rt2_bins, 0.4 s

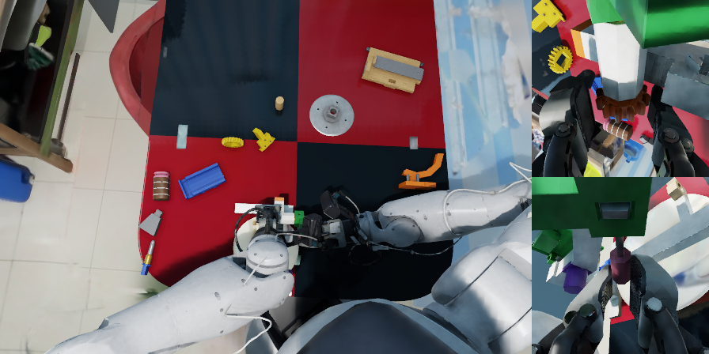R 230 -121 110, 50 85 -18, 51 -45 -73, 13. L 322 -89 154, 38 -32 -87, -65 57 -50, 42. Camera 253 -33 994, 17 -14 -97, -64 -77 0

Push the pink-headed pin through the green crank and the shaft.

0 131 125 133 128 128 128 255 128 128 128 128 128 128 254
